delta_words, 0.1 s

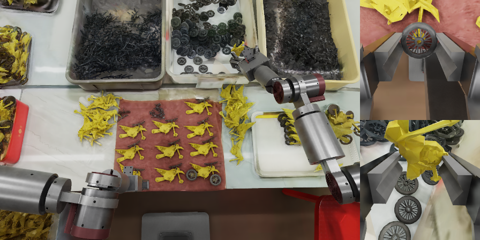R 235 750 522, -9 62 78, 86 -34 37, 40. L -152 788 17, -2 100 -1, 100 2 5, 35. Camera 820, 0 95 31, 100 0 0

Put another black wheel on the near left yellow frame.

R down 3 near 1 tipaway 0 close 11 L left 1 down 1 away 1 tipaway 0 close 3
